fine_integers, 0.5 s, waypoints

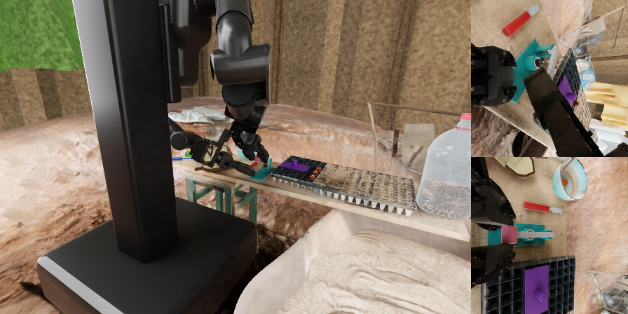R 225 -221 89, 68 -1 -73, -1 -100 0, 30. L 223 -191 26, 59 -67 -46, -75 -66 0, 0. Camera -701 -649 447, 82 48 -32, 51 -86 0
22486,-22123,8874,29193,-191,11493,2982,22280,-19067,2586,21568,-9797,13207,0

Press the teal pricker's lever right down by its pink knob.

24822,-21985,12612,28759,-216,12666,0,21505,-17980,1026,21886,-10028,12878,0
